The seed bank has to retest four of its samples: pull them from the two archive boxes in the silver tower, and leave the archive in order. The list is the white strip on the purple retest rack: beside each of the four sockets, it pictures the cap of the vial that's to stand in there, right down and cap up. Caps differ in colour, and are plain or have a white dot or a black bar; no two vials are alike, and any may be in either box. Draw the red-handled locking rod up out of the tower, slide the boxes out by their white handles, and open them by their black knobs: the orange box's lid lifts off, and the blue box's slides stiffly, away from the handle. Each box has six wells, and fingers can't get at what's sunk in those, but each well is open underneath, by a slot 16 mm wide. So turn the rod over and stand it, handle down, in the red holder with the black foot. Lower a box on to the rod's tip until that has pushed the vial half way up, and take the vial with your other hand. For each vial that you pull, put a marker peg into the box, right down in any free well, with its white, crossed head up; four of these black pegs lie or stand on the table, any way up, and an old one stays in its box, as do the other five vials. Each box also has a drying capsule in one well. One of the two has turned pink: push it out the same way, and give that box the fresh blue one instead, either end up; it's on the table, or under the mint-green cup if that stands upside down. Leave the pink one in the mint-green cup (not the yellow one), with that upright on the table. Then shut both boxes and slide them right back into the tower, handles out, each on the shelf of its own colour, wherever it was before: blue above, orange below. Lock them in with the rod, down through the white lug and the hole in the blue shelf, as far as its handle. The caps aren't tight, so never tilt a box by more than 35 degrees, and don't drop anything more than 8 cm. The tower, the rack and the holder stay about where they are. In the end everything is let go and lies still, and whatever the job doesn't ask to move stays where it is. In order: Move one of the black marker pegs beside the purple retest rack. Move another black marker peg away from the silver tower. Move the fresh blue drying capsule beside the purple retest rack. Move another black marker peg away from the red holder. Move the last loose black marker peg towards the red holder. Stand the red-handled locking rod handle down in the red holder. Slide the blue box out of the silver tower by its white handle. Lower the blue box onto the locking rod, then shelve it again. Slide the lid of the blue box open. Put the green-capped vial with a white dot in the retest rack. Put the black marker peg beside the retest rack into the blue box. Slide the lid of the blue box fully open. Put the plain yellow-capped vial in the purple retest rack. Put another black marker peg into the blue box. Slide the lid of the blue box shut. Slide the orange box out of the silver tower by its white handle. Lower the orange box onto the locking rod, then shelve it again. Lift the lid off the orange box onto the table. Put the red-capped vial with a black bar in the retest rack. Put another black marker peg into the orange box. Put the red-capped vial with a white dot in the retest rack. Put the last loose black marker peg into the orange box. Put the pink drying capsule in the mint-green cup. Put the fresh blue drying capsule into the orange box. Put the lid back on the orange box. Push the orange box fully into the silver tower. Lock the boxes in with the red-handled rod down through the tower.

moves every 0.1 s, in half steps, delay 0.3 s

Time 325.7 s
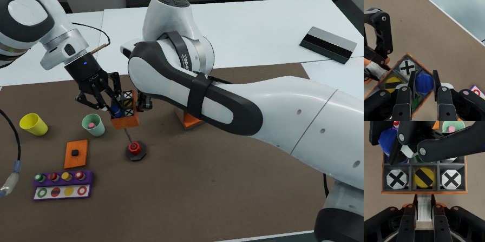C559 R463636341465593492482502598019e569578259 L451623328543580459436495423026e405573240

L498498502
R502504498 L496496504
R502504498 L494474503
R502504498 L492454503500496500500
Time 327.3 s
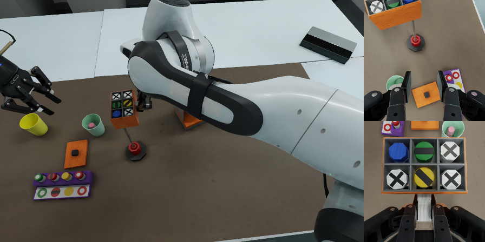C559 R462636341465593492482502598019e569578259 L403621328550586493491497400040e395564217

L475668493502480504500
L480668496504484502500
L480666500504486500500
L479664506504486498500
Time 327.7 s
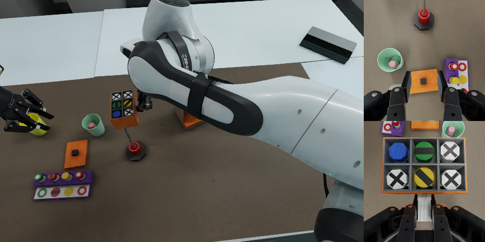C559 R462636341465593492482502598019e569578259 L393644327548588501508497400040e394563213

L478658514504488498500
L476652517504488498500
L480624520504490498500
L485598522502492498500
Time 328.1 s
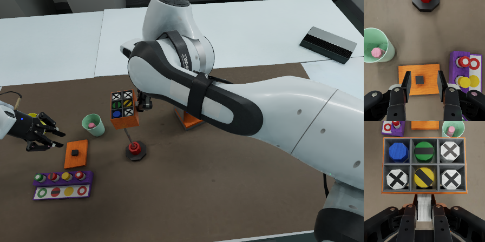C559 R462636341465593492482502598019e569578259 L391670324546589505513498401040e394564216

L487556523
L491526525
L493506527
L493496527506498499500
